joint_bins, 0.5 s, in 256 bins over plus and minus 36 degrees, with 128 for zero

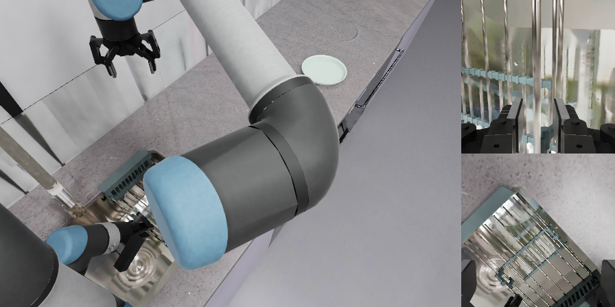R joints -205 -115 106 -81 -90 19, 332 -304 379, 0 0 -100, -68 -73 0, 85. L joints -259 -61 152 -212 -96 99, 182 -85 3, -1 -53 -85, 0 85 -53, 22. Camera -211 6 856, 35 -45 -82, -79 -61 0

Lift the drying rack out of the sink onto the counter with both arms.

128 128 128 128 128 128 255 127 139 123 122 129 127 62
